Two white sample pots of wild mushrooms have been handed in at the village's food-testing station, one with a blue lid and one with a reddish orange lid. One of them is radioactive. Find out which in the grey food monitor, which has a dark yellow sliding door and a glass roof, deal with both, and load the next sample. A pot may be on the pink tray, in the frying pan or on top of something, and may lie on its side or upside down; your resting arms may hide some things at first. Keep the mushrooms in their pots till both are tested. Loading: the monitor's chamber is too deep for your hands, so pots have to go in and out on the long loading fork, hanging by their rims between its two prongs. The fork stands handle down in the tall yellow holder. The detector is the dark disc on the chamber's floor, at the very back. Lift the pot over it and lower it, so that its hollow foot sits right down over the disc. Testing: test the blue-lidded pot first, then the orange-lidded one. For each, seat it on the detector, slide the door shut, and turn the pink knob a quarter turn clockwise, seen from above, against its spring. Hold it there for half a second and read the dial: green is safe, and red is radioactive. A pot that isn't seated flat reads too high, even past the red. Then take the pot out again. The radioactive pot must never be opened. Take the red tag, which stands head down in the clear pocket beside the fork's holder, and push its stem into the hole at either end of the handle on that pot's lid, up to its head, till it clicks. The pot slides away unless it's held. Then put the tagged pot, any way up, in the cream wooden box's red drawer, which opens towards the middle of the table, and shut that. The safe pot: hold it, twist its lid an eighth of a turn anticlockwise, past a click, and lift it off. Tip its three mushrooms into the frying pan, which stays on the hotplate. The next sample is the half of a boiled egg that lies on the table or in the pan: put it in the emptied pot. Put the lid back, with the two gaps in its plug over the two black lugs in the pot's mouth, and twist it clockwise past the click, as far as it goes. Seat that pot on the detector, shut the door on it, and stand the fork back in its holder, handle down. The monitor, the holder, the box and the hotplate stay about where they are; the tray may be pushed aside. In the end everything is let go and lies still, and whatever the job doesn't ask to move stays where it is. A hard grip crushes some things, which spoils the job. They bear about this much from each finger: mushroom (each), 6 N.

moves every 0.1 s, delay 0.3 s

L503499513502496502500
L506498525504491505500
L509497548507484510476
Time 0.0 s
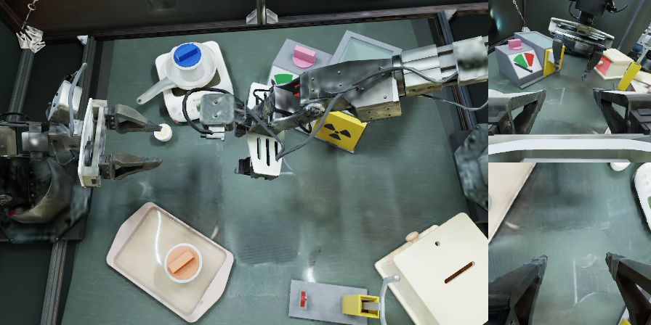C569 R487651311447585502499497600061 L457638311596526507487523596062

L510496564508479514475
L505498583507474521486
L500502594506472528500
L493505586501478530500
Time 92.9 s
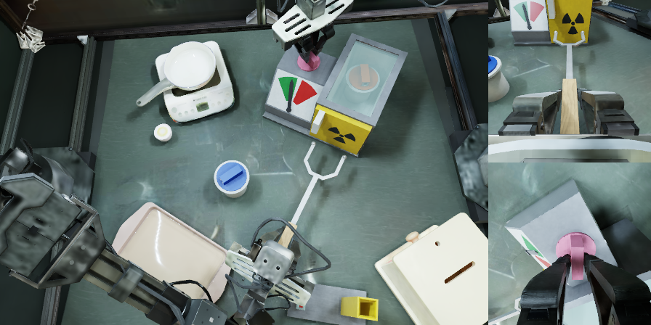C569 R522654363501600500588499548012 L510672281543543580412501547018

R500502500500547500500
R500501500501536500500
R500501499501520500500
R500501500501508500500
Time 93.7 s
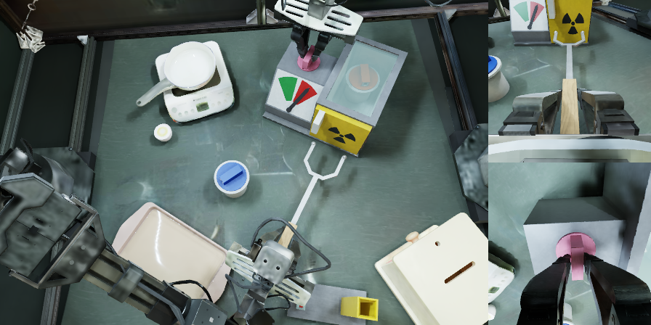C569 R522654364501600500588499453012 L510672281543543580412501547018

hold
R500502500
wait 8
R499501500501501500538
R500502500501501500538
R500500500501500500526
R501499500500500500507
hold
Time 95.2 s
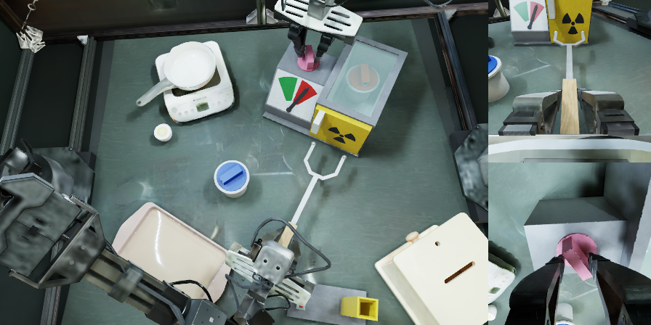C569 R522655364501600500588499453033 L510672281543543580412501547018

hold
hold
R500498499
R500497499
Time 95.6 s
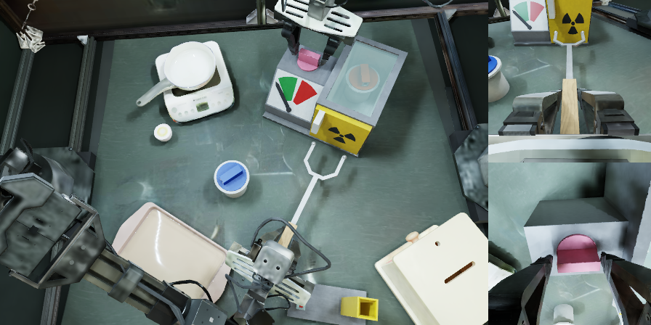C569 R522655364501600500588500452049 L510672281543543580412501547018

R500482500
R500467501500500500500
R498462502
R497462502
R497472502
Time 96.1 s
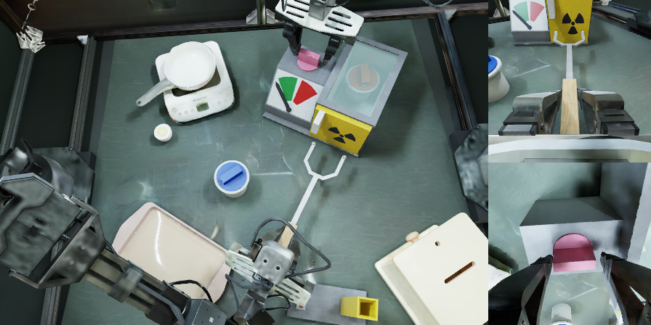C569 R523655363502600499588498452049 L510672281543543580412501547018

R497481502
R497486503
R496488503502500503500
R496488503502499503500
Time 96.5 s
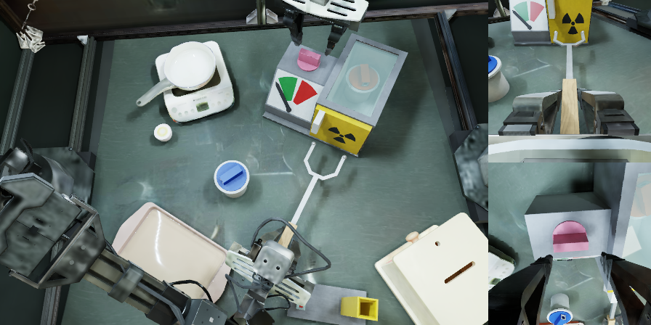C569 R523646363504600498588496453050 L510672281543543580412501547018

R497491502
R499495501
hold
hold
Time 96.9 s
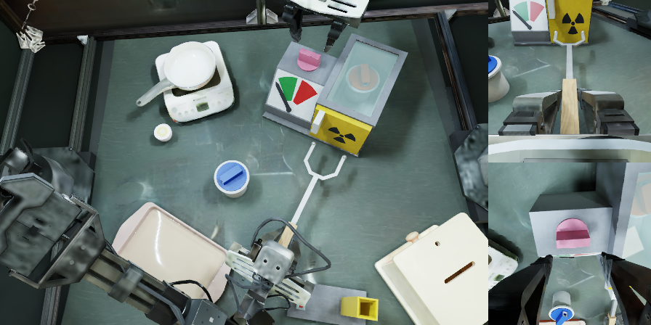C569 R522644363502600499588497453050 L510672281543543580412501547018

hold
hold
hold
R500501490
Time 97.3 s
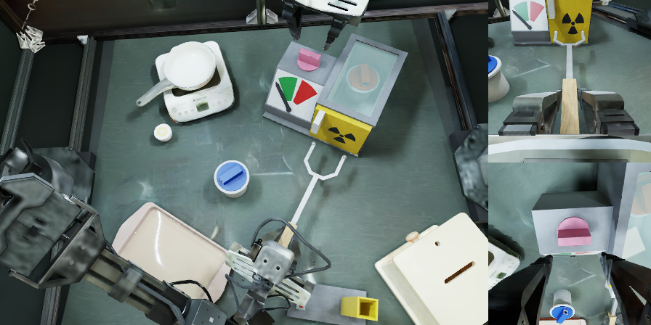C569 R522643363501600500588499453050 L510672281543543580412501547018

R499503481501500499500
R500509457502500498472
R500516437503499496472
R502517426504498496484
R504519425504498496500
R506522442503499497500
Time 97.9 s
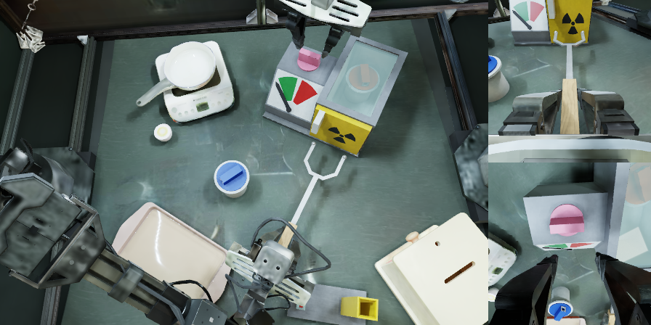C569 R522643355501600502588500452031 L510672281543543580412501547018

R507526458503499497500
R508531480501500496500
R507532493500501497500
R500530502500501497500
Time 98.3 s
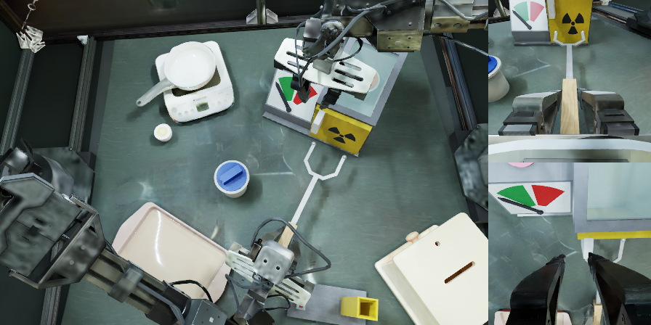C569 R522647331502600507589501454023 L510672281543543580412501547018

R496529507500501496500
R482523515500501496500
R470522521499501495500
R463522525499501494500
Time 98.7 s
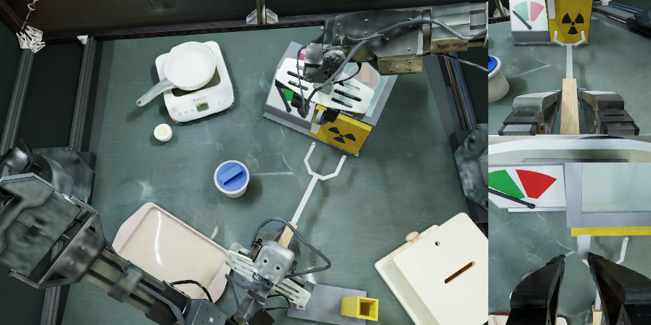C569 R522652328501600508589503455023 L510672281543543580412501547018

R462522526499501493500
R469522522499501494500
R476523518498501494500
R486523512498501494500
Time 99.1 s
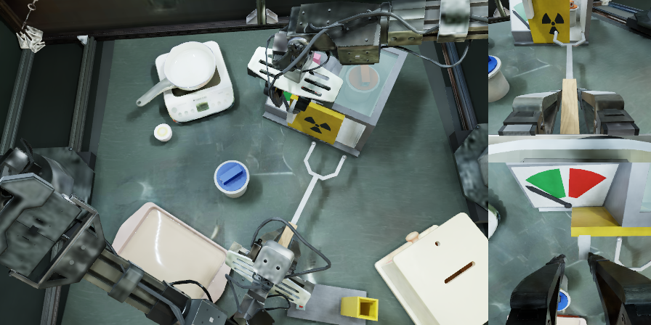C569 R508653336499600509589505455023 L510672281543543580412501547018

R493524509498501494500
R499523505499501494500
R501522504499501496500
R505510501499501496500
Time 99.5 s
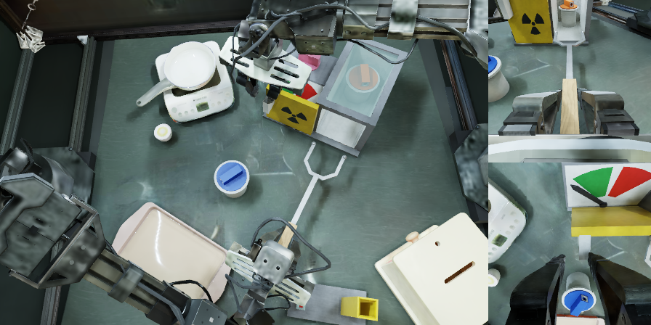C569 R498652341501600509589503454023 L510672281543543580412501547018

R508499498499501496500
R508491498499501496500
R505484498
R502487499
